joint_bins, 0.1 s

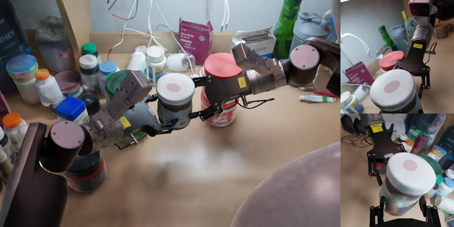R joints 40 42 -50 -89 27 -1 43, 470 -5 168, 24 92 -32, 94 -13 33, 63. L joints -19 40 25 -100 -15 10 -48, 463 69 169, 41 -85 -34, -90 -30 -32, 66. Camera -45 217 726, 65 -21 -73, -33 -95 -1

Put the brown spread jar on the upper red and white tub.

134 131 132 127 133 135 132 194 114 123 131 131 127 136 122 202
